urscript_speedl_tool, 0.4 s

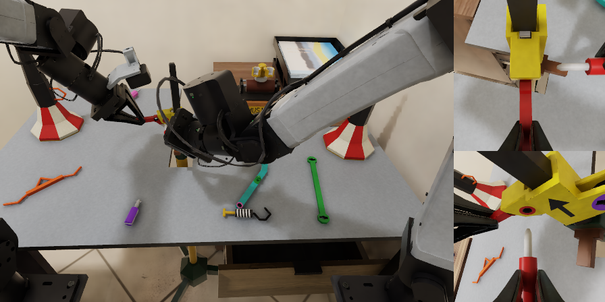R -104 345 436, -66 46 60, 68 70 21, 12. L -181 339 487, 60 78 20, 29 1 -96, 7. Camera 465, 2 66 75, 100 -3 0

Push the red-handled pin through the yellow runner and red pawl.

speedl(in_tool([0.000, 0.000, 0.000, 0.00, 0.00, 0.00]), a=5) # right
rq_move(255) # right
speedl(in_tool([0.021, 0.000, 0.016, 0.00, 0.00, 0.00]), a=5) # left
rq_move(255) # left
